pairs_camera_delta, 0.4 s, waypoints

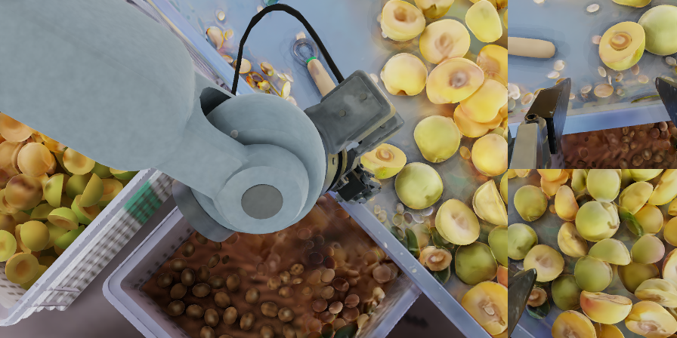R 329 81 608, 11 -33 94, 98 18 -5, 101. L 114 -17 695, 38 -5 92, 57 80 -19, 62. Camera 767, 0 -25 -97

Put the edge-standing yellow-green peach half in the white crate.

L: position x=+18 y=+9 z=-1 rotation rx=-1.0 ry=+0.0 rz=-1.2 grip=-1
